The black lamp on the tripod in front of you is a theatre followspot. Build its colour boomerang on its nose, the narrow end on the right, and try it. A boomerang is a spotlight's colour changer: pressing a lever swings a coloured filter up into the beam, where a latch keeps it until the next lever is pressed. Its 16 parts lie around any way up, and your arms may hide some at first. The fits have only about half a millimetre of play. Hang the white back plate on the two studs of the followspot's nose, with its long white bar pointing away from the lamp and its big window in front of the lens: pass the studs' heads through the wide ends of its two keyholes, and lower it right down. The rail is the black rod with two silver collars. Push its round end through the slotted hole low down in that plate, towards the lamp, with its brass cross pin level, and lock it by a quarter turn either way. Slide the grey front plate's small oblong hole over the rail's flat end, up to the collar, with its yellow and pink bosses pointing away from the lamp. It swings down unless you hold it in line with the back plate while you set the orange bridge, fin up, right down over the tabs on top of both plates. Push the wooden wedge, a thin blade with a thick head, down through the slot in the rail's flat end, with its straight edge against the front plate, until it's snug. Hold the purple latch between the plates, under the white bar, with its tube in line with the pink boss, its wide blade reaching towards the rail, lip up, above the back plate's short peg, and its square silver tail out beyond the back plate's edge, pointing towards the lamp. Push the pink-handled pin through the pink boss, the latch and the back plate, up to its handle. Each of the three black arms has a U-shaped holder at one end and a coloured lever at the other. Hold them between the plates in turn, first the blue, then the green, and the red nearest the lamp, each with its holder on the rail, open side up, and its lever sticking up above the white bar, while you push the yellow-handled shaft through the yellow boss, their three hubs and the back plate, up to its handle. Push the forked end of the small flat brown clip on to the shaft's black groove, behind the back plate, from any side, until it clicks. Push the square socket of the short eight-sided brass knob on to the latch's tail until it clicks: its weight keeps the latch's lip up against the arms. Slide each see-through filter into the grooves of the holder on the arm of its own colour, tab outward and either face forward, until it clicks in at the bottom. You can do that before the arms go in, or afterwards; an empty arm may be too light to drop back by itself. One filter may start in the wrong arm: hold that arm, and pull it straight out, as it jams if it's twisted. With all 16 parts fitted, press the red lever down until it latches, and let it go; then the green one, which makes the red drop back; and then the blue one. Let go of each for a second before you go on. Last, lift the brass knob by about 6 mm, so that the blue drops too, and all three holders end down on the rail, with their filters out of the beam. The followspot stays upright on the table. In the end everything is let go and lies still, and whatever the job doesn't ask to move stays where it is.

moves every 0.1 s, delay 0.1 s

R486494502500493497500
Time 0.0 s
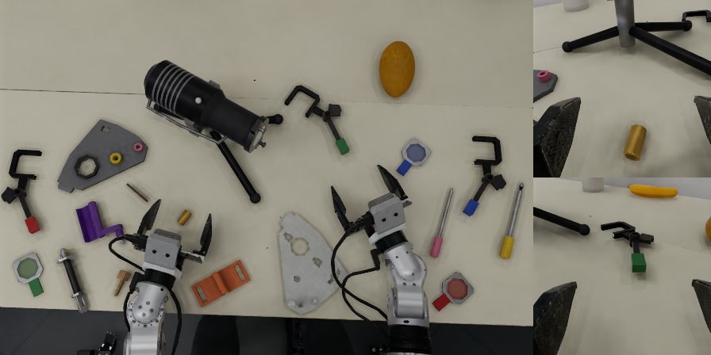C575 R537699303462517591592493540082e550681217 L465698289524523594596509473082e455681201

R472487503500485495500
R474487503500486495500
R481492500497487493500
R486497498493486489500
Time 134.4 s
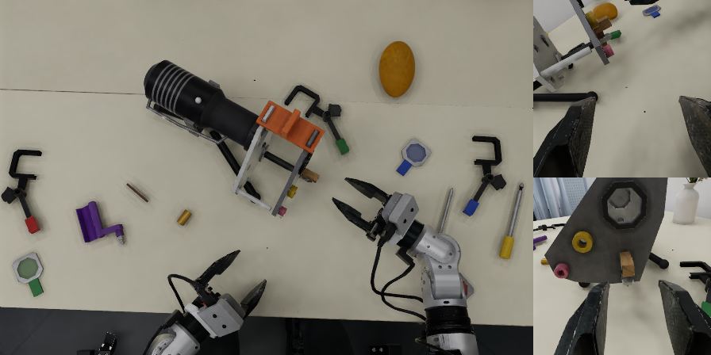C575 R528686294419504559559501581033e563674222 L493691264566526570561536429059e435668197

R532507488492520500500 L475517526489505517500
R529504490493520500500 L469513528489502517500
R522501494496515500500 L474507522492500513500
R522502495495515499500 L472503522491499513500
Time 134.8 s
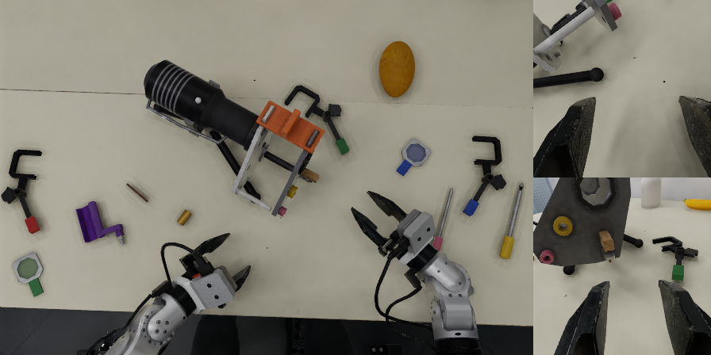C575 R537689290433511574575508566033e565673211 L487697272564546562549538422059e431668207

R526504494494518498500 L468500524489498514500
R522504493495514499500 L473498520492498511500
R522503494495515499500 L472498517490497512500
R526504493494518498500 L469497517488497514500
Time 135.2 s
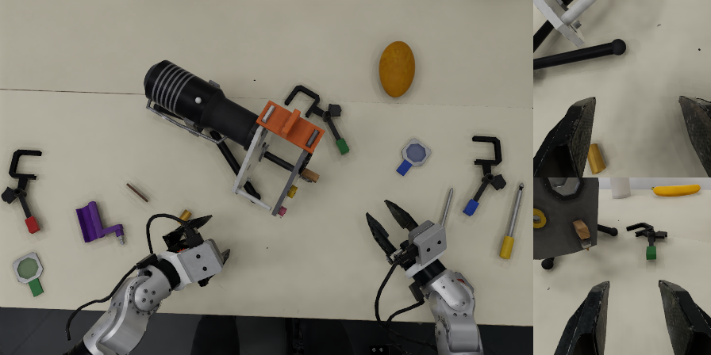C575 R544691288447517583585510552033e566671204 L479697278556561556542537417059e428665216

R531506490492522497500 L463495519486497517500
R532504491493523497500 L463497514484495515500
R532504491493523497500e494498480 L464498510483495515500
R531505489492523497500 L465499507483494515500
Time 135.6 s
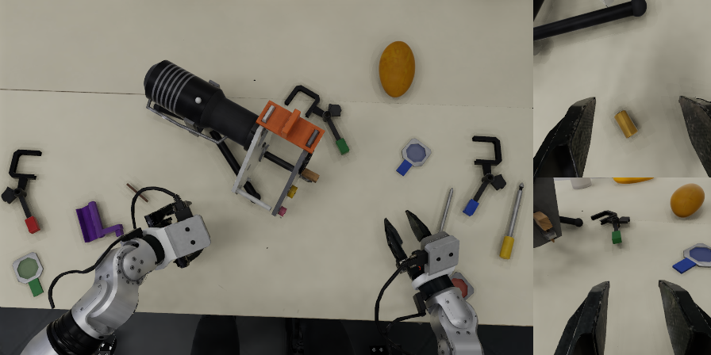C575 R553693284469526591595510529033e565669198 L469696283543578546536531412059e426660226

R531506488492522496500 L466500504483494515500
R530506487491522496500 L466502501483494514500
R528507486491523497500 L465503499483494515500
R526508484491523497500 L464503499484494516500
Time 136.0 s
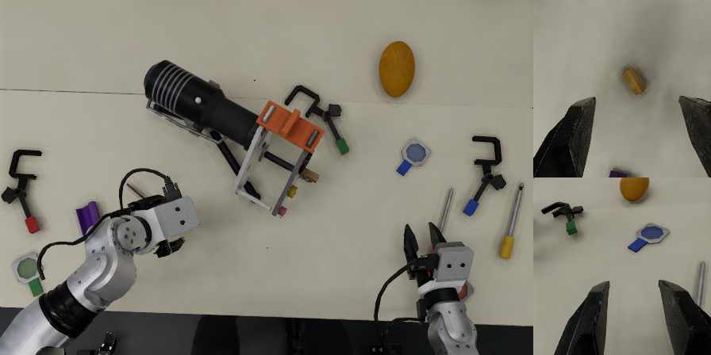C575 R562694281494535593600508503033e563669193 L460697283527592528534519408059e426652235

R523510482490522497500 L464503498486495517500
R522511481489522498500 L463504497486495517500
R517515481488520498500 L464503497488496517500
R513518482489517499500 L467501498490497515500
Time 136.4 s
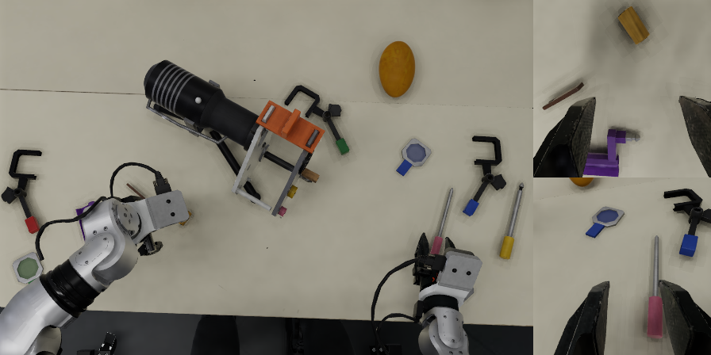C575 R569696276516543589598504480033e561670191 L451699281510599512534508406059e426647240

R509518485490514499500 L472500499493498513500
R504513489493508500500 L477498502495498510500
R502507493496503500500 L481497504498498509500
R501504495 L484496506499498507500
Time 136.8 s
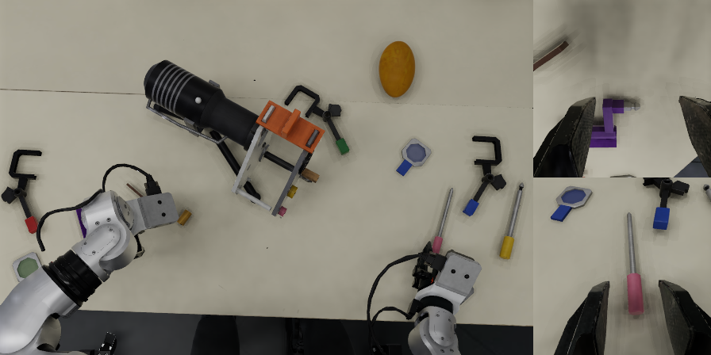C575 R572701272531552580593500463033e558672192 L441702278493600498534500406059e428645242

R501504495 L487495507500499506500
R501504495 L488494508501499505500e502491506
R501504495 L489494508501498505500e502490506
R501502497 L489496505500498504500
